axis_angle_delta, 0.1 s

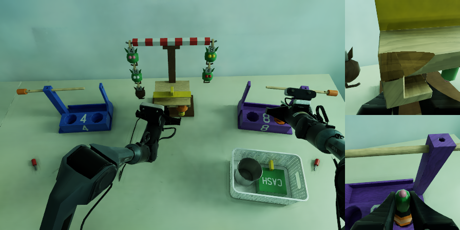R 482 -403 111, 77 -16 -62, -21 -98 0, 21. L 531 33 84, 96 -23 -13, -24 -97 0, 23. Camera 16 -12 766, 56 1 -83, 0 -100 -2

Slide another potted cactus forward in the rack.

right position: -0.7 0.1 -0.5; rotation: -0.28 -0.96 -0.09 5.7; gripper: 1.1
left position: -2.4 0.0 -0.1; rotation: -0.98 0.18 0.03 0.1; gripper: 1.8
